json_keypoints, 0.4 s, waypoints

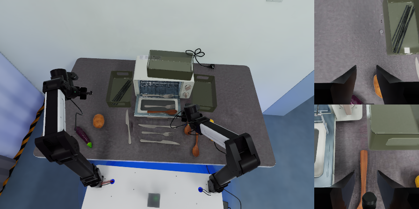R 379 -195 56, 63 -8 -77, -11 -99 1, 37. L 397 419 205, 47 0 -88, 0 -100 0, 34. Camera -90 8 939, 52 0 -85, 4 -100 2
{"right": {"points": [303.3, -184.9, 148.4, 382.6, -166.5, 55.8, 376.2, -222.7, 56.4]}, "left": {"points": [340.7, 419.2, 310.4, 397.2, 392.1, 204.6, 397.4, 446.4, 204.7]}}

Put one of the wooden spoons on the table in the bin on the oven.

{"right": {"points": [318.6, -182.4, 100.2, 397.4, -163.7, 7.1, 391.2, -220.2, 7.9]}, "left": {"points": [340.7, 419.1, 310.5, 397.3, 390.7, 204.9, 397.6, 446.1, 204.7]}}
